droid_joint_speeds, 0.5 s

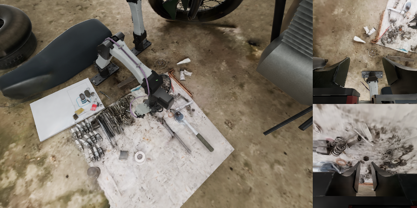R joints 3 127 101 -62 3 100, 436 -113 26, 3 -5 -100, -99 12 -4, 28. L joints 10 87 125 -90 4 10, 281 209 362, 61 4 -79, 0 -100 -5, 87. Camera 667 -390 772, -30 34 -89, 74 67 0

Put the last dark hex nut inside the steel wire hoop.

[0.00, 0.01, -0.01, 0.01, 0.00, 0.00, 0.67, 0.00, 0.00, 0.00, 0.00, 0.00, 0.00, 0.00]
